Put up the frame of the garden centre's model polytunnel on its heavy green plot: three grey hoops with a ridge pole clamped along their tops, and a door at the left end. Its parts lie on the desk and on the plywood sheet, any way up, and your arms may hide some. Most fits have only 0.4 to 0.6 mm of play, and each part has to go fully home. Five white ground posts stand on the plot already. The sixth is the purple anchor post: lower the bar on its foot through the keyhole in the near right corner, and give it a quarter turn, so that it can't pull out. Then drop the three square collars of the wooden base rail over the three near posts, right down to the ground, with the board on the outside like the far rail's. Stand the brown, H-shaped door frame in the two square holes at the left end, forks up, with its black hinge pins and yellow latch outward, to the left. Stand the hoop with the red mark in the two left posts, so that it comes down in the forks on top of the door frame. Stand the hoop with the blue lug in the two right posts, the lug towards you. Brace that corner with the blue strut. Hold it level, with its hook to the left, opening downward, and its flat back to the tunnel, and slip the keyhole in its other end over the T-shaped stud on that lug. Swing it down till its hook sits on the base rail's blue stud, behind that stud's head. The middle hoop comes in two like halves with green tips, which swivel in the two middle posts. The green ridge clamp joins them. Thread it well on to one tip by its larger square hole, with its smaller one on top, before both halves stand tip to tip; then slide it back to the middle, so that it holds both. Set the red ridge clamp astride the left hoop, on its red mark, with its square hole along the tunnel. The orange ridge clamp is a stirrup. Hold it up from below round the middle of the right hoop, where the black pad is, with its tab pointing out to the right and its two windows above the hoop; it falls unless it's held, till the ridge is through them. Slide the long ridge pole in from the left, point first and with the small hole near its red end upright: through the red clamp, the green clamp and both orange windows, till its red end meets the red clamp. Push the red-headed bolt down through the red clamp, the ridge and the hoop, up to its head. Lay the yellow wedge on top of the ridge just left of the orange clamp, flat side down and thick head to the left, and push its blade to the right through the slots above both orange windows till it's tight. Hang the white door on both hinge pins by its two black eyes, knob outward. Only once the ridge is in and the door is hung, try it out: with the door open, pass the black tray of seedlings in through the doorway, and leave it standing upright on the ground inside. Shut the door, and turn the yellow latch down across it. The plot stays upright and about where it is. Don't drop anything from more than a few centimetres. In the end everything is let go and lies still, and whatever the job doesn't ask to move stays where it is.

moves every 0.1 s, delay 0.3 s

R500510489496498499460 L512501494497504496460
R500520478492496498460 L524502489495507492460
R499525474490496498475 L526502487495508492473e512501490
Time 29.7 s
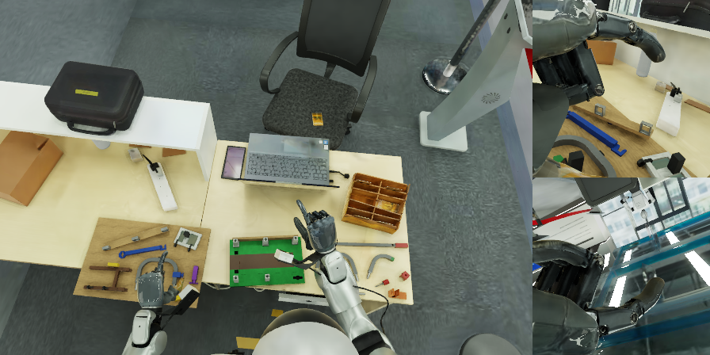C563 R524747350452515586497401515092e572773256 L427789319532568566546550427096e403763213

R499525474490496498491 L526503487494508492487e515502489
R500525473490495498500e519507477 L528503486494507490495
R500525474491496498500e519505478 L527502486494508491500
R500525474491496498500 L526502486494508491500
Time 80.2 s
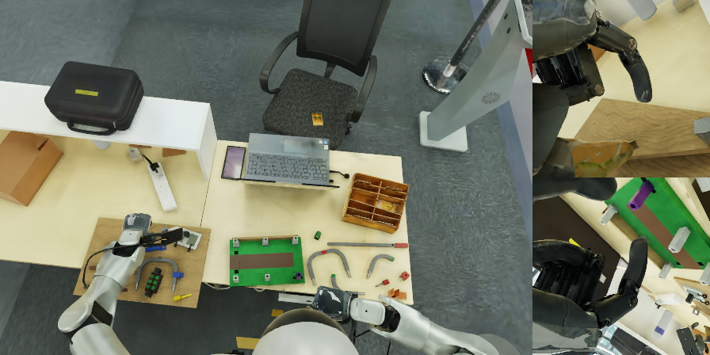C563 R540789288476594523404473509035e630753251 L396811358484599496527500404036e387744273

L497503503
L498504503500499501500
L498503503
L500501502
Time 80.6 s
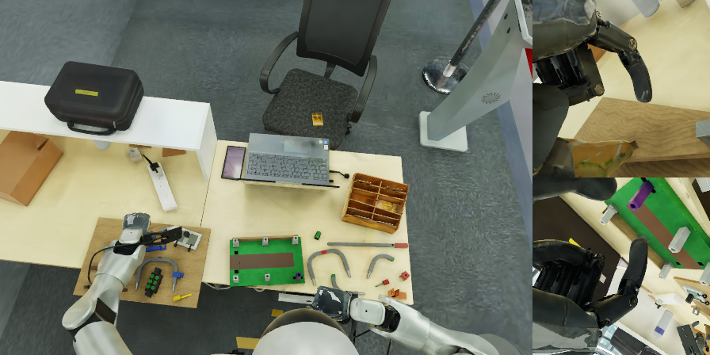C563 R540789288476594523404473509035e630753251 L394813359483598495529500404036e389745275

hold
hold
hold
L500507499501499501500
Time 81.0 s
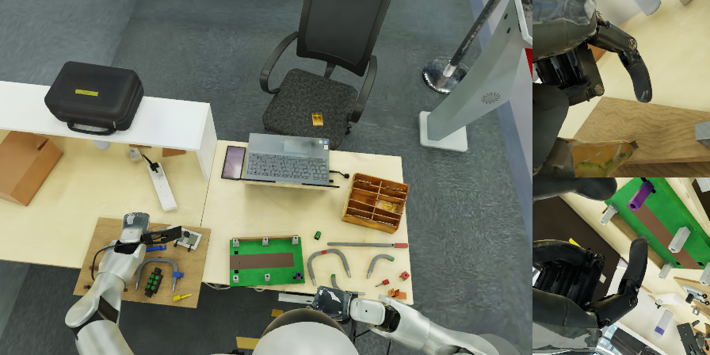C563 R540789288476594523404473509035e630753251 L393814360482598494530500405036e390745276

L499513498502499501500
L500516496502499501500
L501510497
L501509497
L499509498
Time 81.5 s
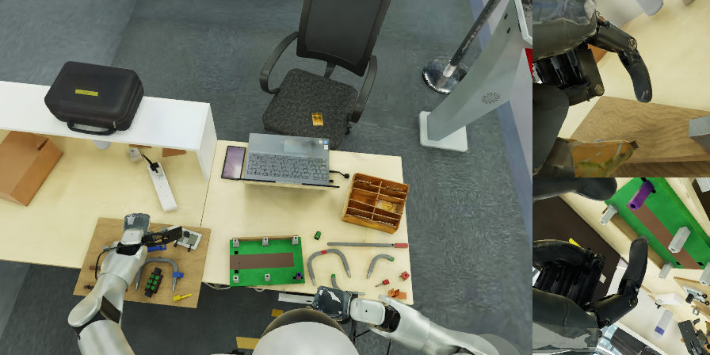C563 R540789288476594523404473509035e630753251 L393817360481598497531503405036e391746276

L499509497
L500507498
L499507498500500500500
L500507498
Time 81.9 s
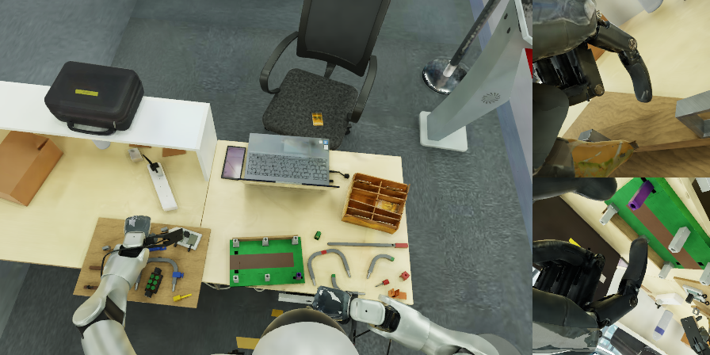C563 R540789288476594523404473509035e630753251 L393820360481598498531504405036e393748276

L500508498
L500506498500500501500
L500502499
hold
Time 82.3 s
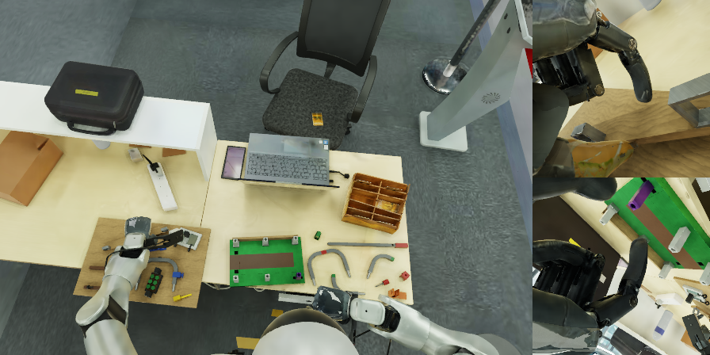C563 R540789288476594523404473509035e630753251 L393822359481598498531504405036e395749276

hold
L500501499
L500501499
hold
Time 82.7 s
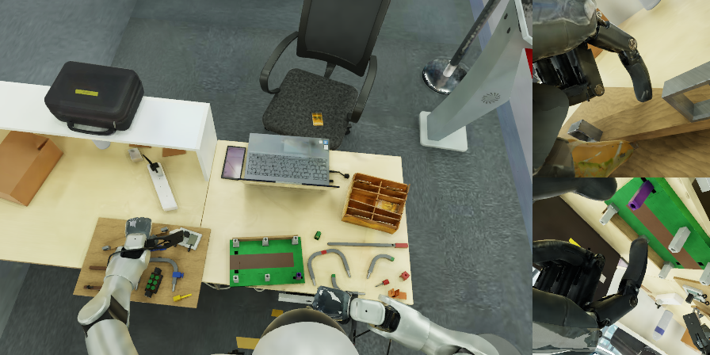C563 R540789288476594523404473509035e630753251 L393823359480598498531505405036e395749276

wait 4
L500501499500500500462
L500501499500500500462
L500500500500500500479
L500500500500500500479
L500500500500500500479
hold
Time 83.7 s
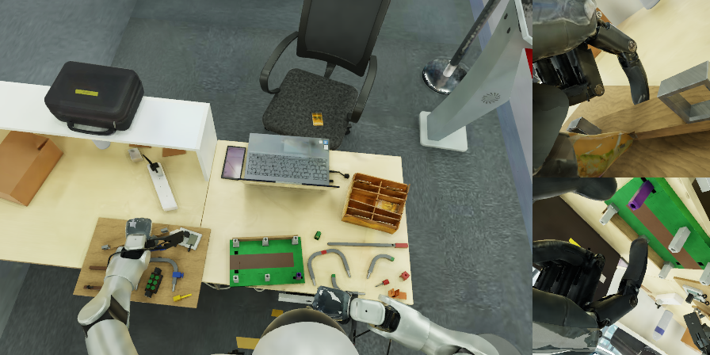C563 R540789288476594523404473509035e630753251 L393823359480598498531505405025e395749276

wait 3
L499477500
L499455500
L493466501
L492489500
L497499500
hold
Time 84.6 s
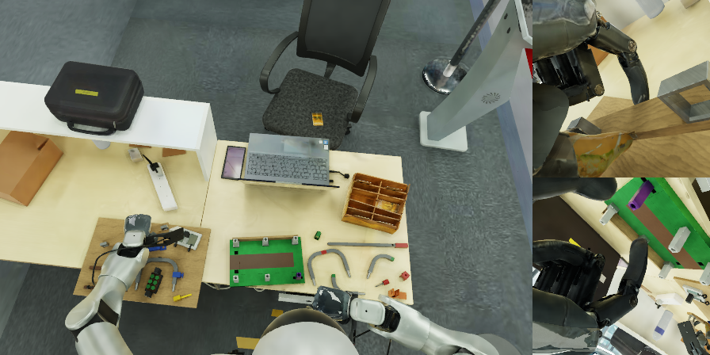C563 R540789288476594523404473509035e630753251 L394814359480598498531504405025e390746274

hold
R498496504495501502488 L511492494500503494490
R496492508490502504488 L522485488500506489490
R496491512490502504495 L521484486500507490490
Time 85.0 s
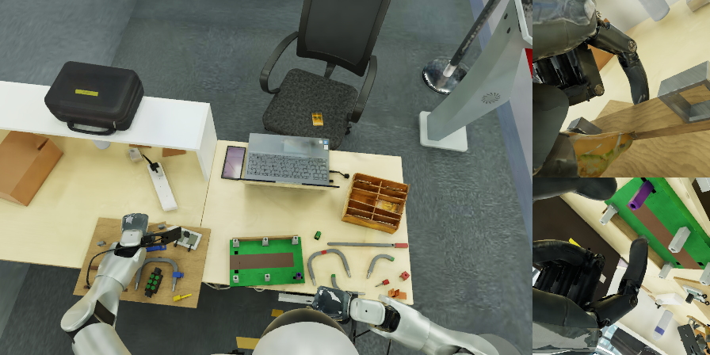C563 R540789288476594523404473509035e630753251 L393812359480598498531505405025e387745273

R496491512490501504500 L520485485500506491490
R496490512489501504500 L523484485500506490490
R496490511491502504500 L522486485499506490490
R496491511491502504500 L522486486499507490490
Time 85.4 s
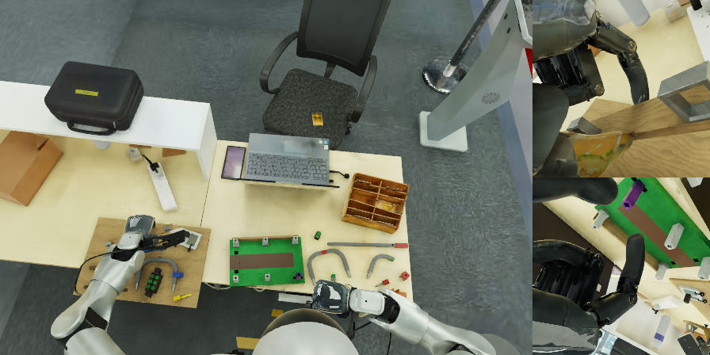C563 R538786290471595510406470514028e628753254 L402807355493600499523501403025e383743269

R496491511489501505500 L524484485500507489490
R496491512490501505500 L522484486500506490490
R496491512490502504500 L522485486500506490490
R496490511489502504500e496495514 L524484486500507489490
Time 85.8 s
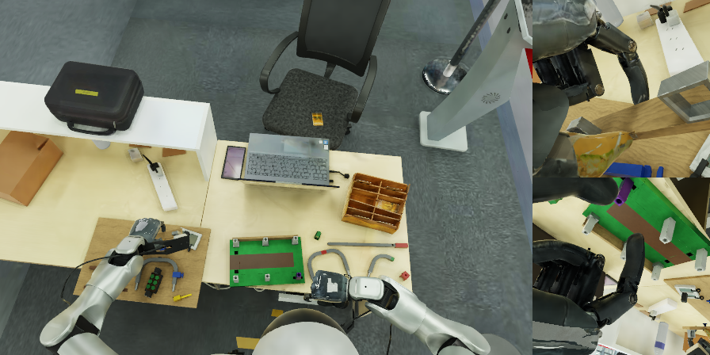C563 R536782293465594495408467521028e625754258 L413800349509600499514497401025e379741265

R496490511491501504500e497494514 L523485487500506490490
R496491512491501504500 L523484488500506490490
R495491511489502505500 L526483487500507489490
R496491511490502504500 L523484487500506490490
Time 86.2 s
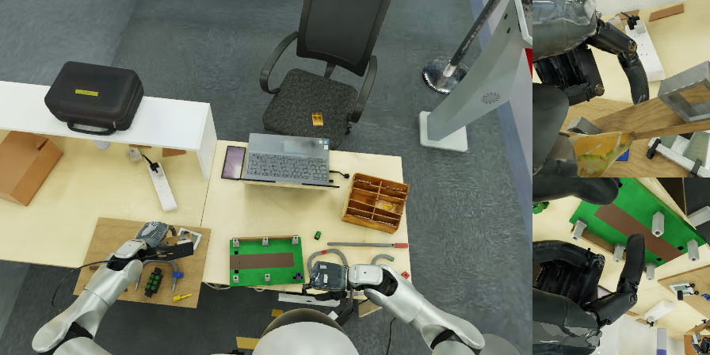C563 R534779297459589481411465528028e623753262 L424794343524597497503496400025e377739262

R496491510490501504500 L524485487500506490490
R495490511489501505500 L525484486500507489490e501506494
R496491511490502504500 L524484487500506489490e502506495
R496491511490502504500e495495511 L526486486499506489490
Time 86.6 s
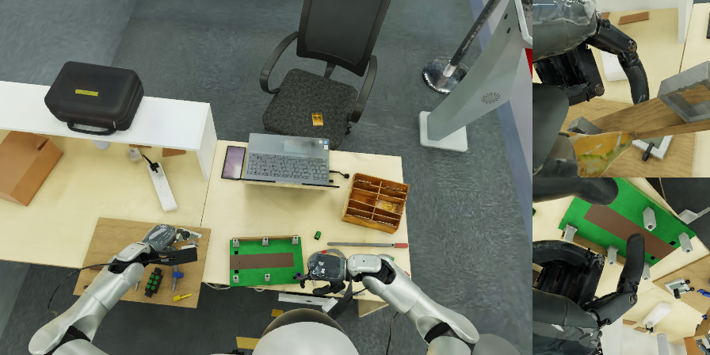C563 R532775301453582468414464535028e620753266 L434788338538592493493495400025e376739260

R496490511489502505500e494495511 L528484486500507489490
R496491511491501504500 L526484487500506489490
R496491510490501504500 L526484487500506489490
R495490511489502505500 L528483487500507488490
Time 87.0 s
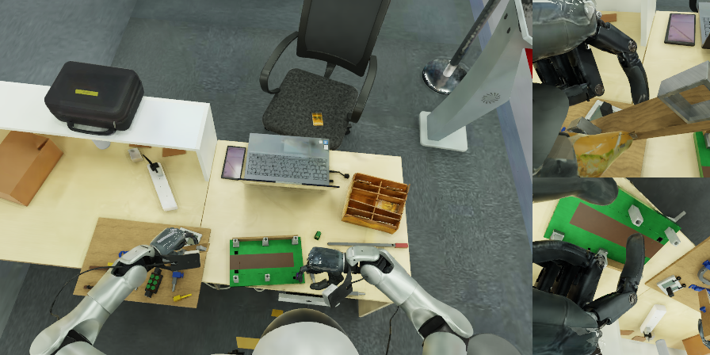C563 R530771304447572456417465543028e617753269 L445781332551585488483497402025e377740259

R496491511490502504500 L526484488500507489490
R496491510490501504500 L526484487500506489490
R495490511489501505500 L528483486500507488490
R495491511490502504500 L527484487500507489490
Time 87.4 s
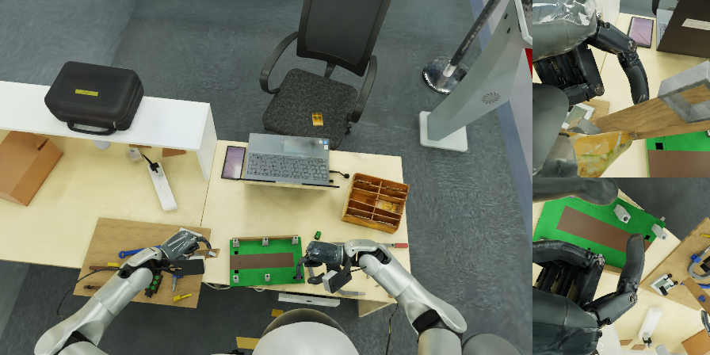C563 R529768308441561446420467550028e613753272 L456775326562576483473500404025e378742259

R496491510490502504500 L527484487500506489490
R496490510489501505500 L529482486500507488490
R496491510490501504500 L527483487500507489490
R490494504491502503500 L527483487500507489490
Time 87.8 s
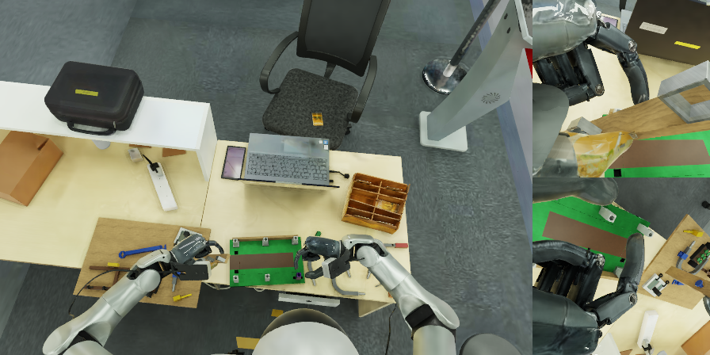C563 R527764312437548439423470556028e609753275 L466769321571566476465505407025e381746260

R484497498491502504500 L528482486500507488490
R484499494491501504500 L527483487500506488490
R491500497495500502500 L527482487500506488490
R498500500 L529481486500507488490
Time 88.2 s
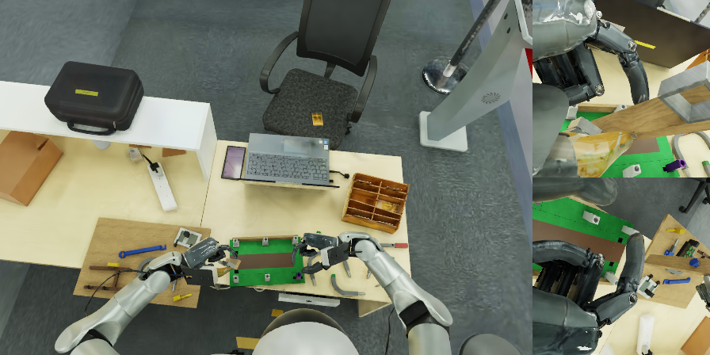C563 R523761314433534434426475562028e605754276 L477762315578554469457510410025e386751261

L527482487500507489490
L527482488500507488490
L527482488500507488490e526516503
L526483488500506489490e525514503
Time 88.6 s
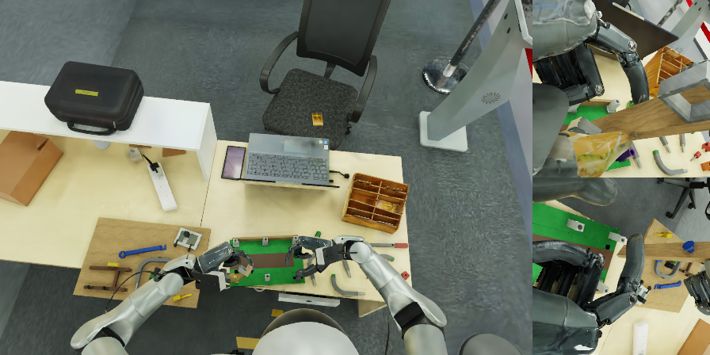C563 R520761313432528432426477563028e603756275 L488756309582541461451517415025e393756263

L516490492500503493490
L513492494500503495490
Re498504497 L513491495500503495490
Re497504497 L513491495500503494490
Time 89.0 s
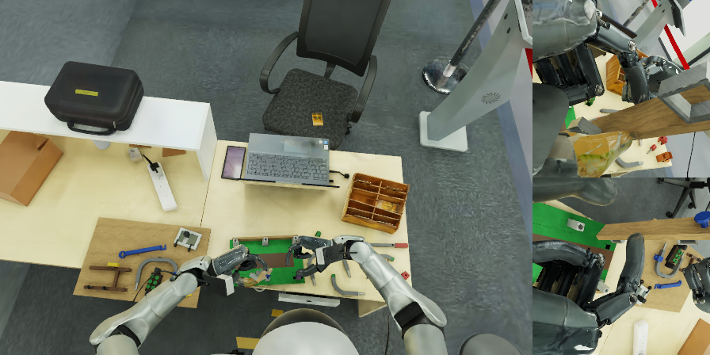C563 R520761313432528432426477563028e603756276 L498750305583529453446525419025e401761265

L510492496500503495490
L508494497500502497490
L507494497500501497490
L505495497500501497490
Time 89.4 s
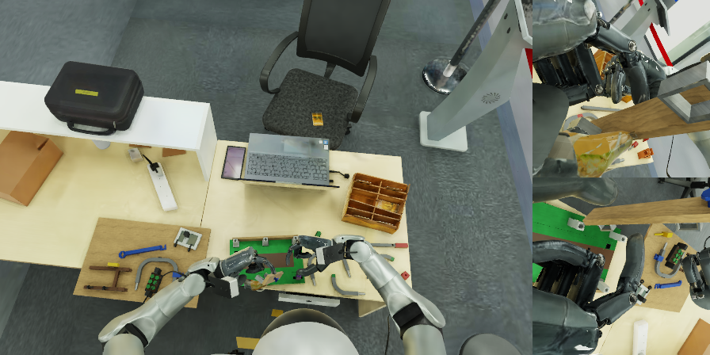C563 R520761313433529432426476563028e602757275 L503747302583523450445528422025e406763265

L505496498
L505497499500501498490
L505497499500501498490
L504496499501501498490
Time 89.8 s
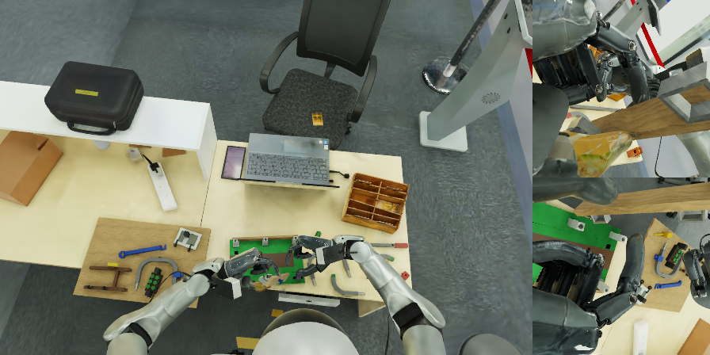C563 R520761313432528432426477563028e602757275 L505745301583520448444530423025e408764266

L502497499
hold
hold
hold
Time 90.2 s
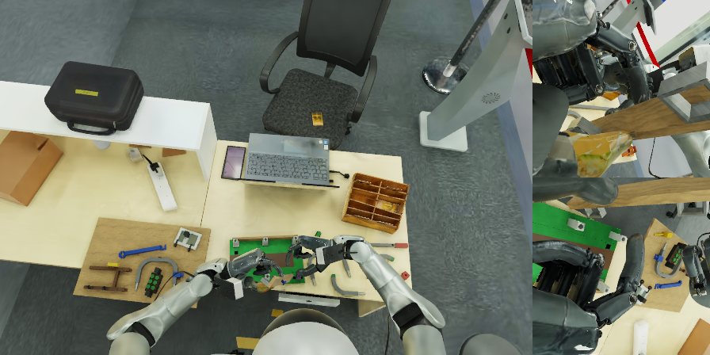C563 R520761313432528432426477563028e602757275 L507744300583518447444531423025e410764266

R495501494501501500500
R491503490
R491503489500500499500
R495501494
R496500495
R495501495
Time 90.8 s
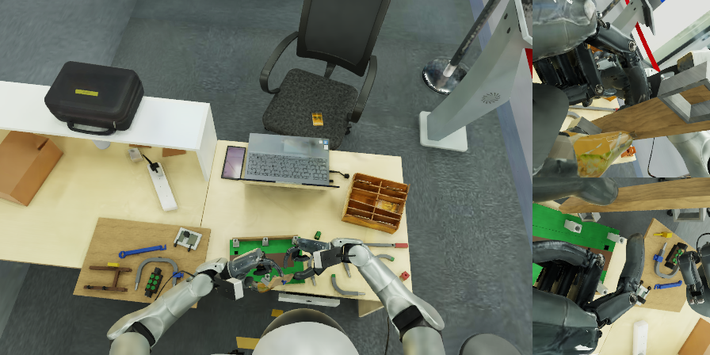C563 R518762311432529433427477564027e602758273 L507744300583518447444532424025e410764267

R495501494
R495501495
R495501495
R495502495501501500500
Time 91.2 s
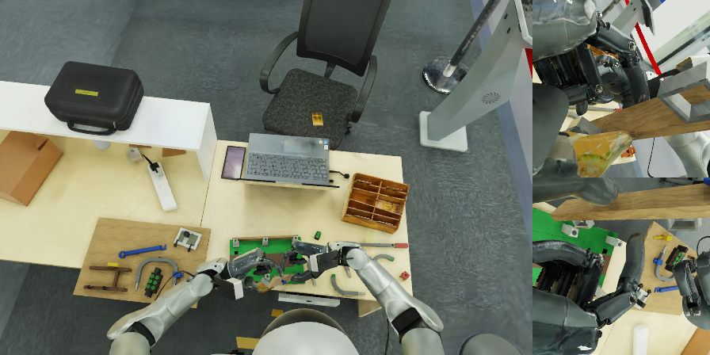C563 R516762309432530433427477564027e601759272 L507744300583518447444532424025e410764267

R496501496
R498500497
hold
hold
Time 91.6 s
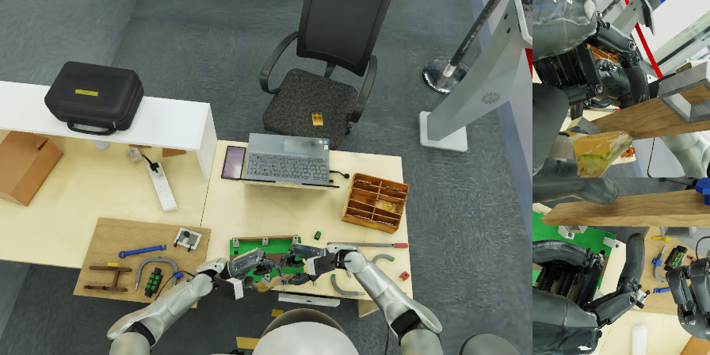C563 R515763307432530434427477565027e601760271 L507744300583518447444532424025e410764267

hold
R500500500500500500475
R500500500500500500475
hold
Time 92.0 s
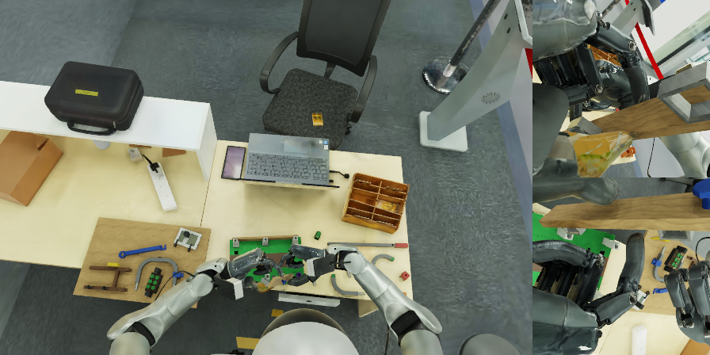C563 R514763306432530434427477565027e601761271 L507744300583518447444532424025e410764267

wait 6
L500500500500500500522
L500500500500500500522
L500500500500500500516
L500500500500500500505
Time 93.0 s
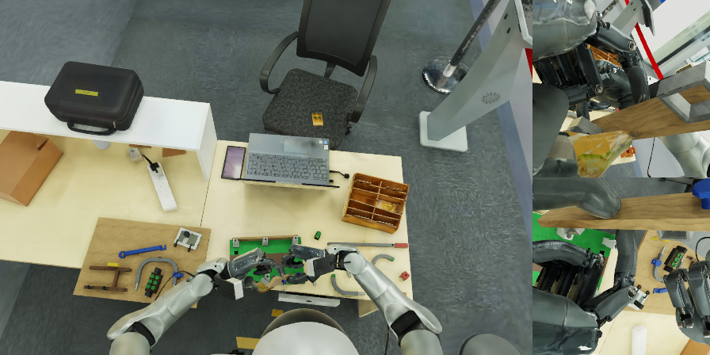C563 R514763306432530434427477565008e601761271 L507744300583518447444532424025e410764267

hold
hold
hold
hold
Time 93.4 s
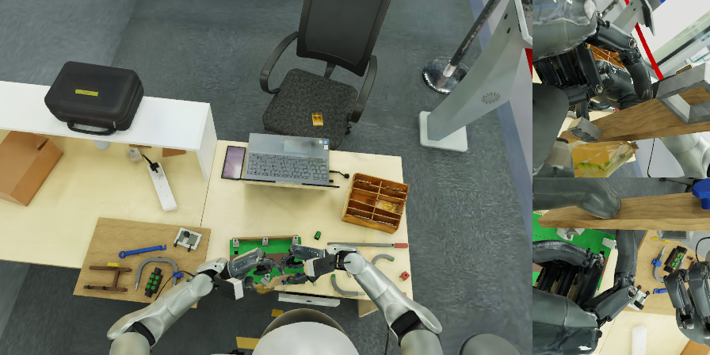C563 R514763306432530434427477565008e601761271 L507744300583518447444532424038e410764267

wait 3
L493499505
L487498509
L485498510
L491500506
L493500505
L492499505
L492499505
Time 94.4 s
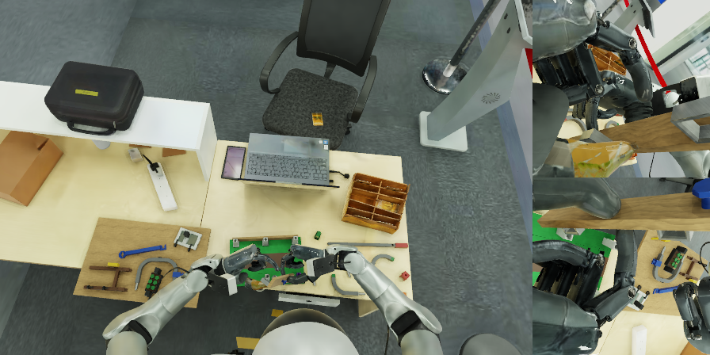C563 R514763306432530434427477565008e601761271 L503743303583518447444532424038e408763267

L494500504
L494500504
L494500504
L494500504
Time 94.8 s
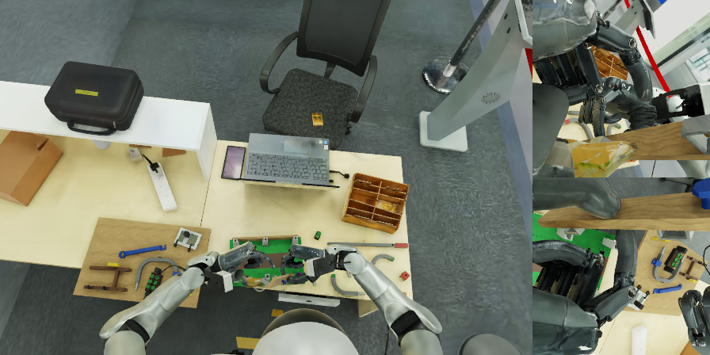C563 R514763306432530434427477565008e601761271 L501743304583518447444532424038e406762268

L495499503
L497500502e501502497
L498500501e502503497
hold
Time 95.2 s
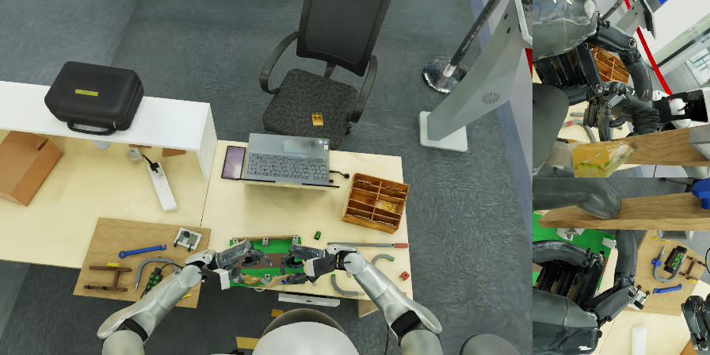C563 R514763306432530434427477565008e601761271 L499742306583518447444532424038e405761268

hold
hold
hold
hold
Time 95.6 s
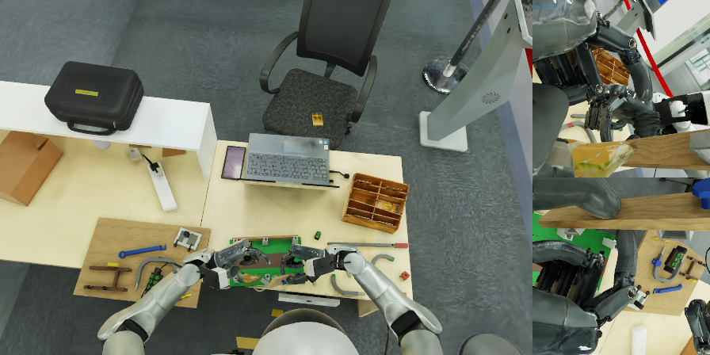C563 R514763306432530434427477565008e601761271 L498742306583518447444532424038e404761267

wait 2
R500505501502502496496 L490512499497498503500
R499510502504505493496 L480523498494497506500
R499512502505506492496 L476529498493496507500
R499513500505506491496 L475529497493496507500
R498513500505506491496 L475528497493495507500
R498512500505505491496 L475528497493495507500
R498512501505505491496 L475528497493496507500
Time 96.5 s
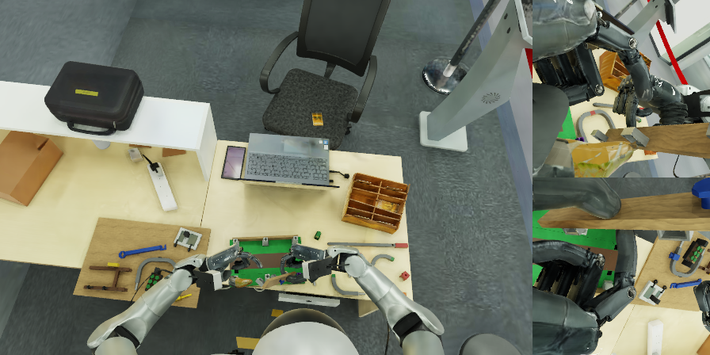C563 R514766308431541441430480568008e602761270 L491751305583521449445522419038e399760262

R498512501505506491496 L475528497493496507500
R498513500504506492496 L475528498494495507500e488496482
R499513500504506492496 L475528498494495507500e489496482
R499513500505506491496 L475529495493496507500
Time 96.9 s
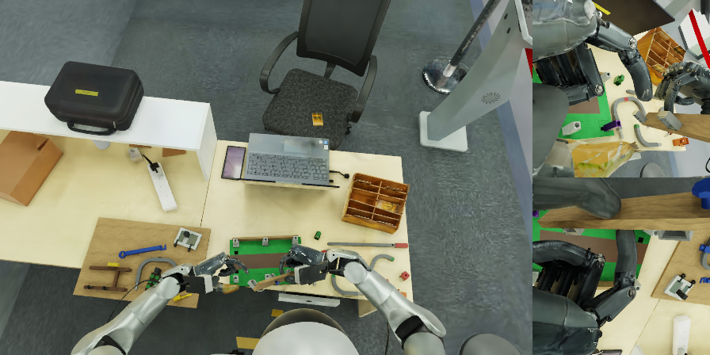C563 R513771309432555451433483573008e603762269 L481762304584524451448509415038e392758255

R498512500505505491496 L475528496493496507500
R498512500505505491496 L475528497493496507500
R497512501505506491496 L475528497493495507500
R497512500504506492496 L475527497493495507500
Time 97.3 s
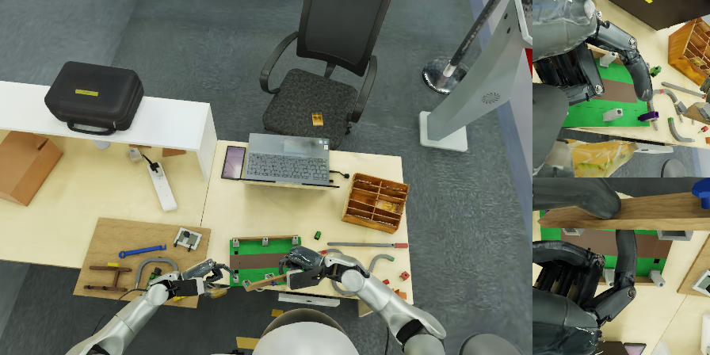C563 R513776310436567461438486577008e604763267 L472773303585528455454496411038e387756249

R497514500506507490496 L485516498496497504500
R496517501507508488496 L494505500
R495517500507508488496
R496517500507508488496 Le503504497
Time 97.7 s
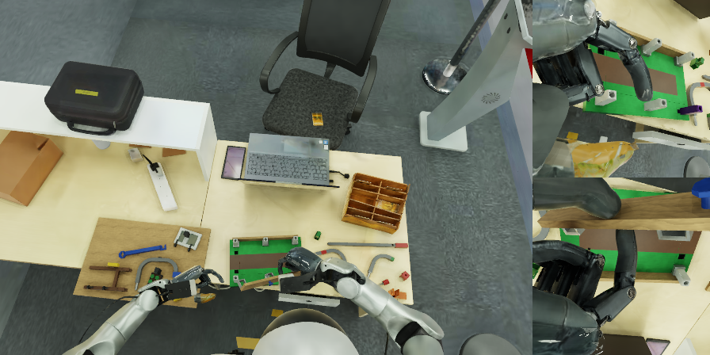C563 R513781311443578473444488582008e602764266 L462783302584532457460484410038e383753246

R496517500507508488496 Le503504496
R495517500507508487496e467522474
R495517500507508487496e454529460
R493519497504510490496
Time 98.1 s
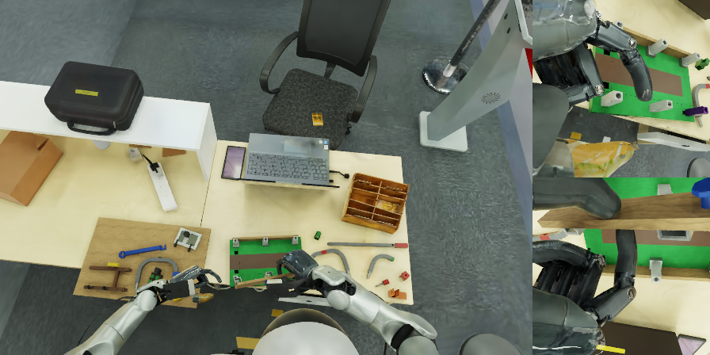C563 R512789313457590489453488588008e598766264 L461784302585532457460484410038e383753245

R494519498505509489496
R495518499506509488496
R496518498504506492496
R496516497501503496496
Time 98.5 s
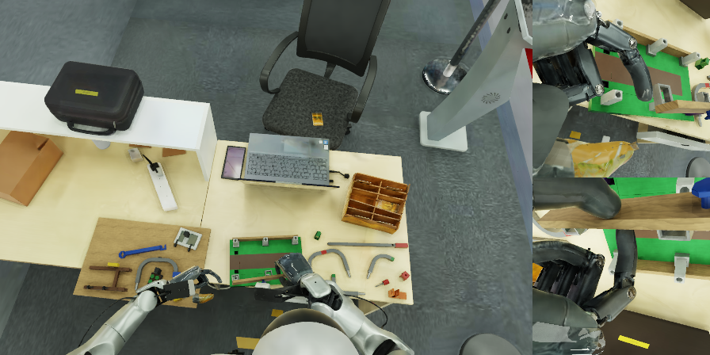C563 R511795314476597505462486591008e584774253 L462784302585532457460484410038e384754244

R499513499501502497496e485503486
R498510499501502498496e484503484
R497510496
R498508498500501499496
